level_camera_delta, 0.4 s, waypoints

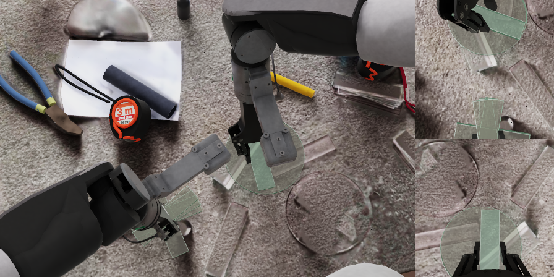R 86 1017 298, 11 91 -41, -97 1 -23, 29. L -71 1025 191, 17 98 12, 58 0 -82, 33. Camera 1050, 0 95 30, 100 0 0

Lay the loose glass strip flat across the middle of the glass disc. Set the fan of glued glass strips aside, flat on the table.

R498500501500500500486 L499501500500500500483
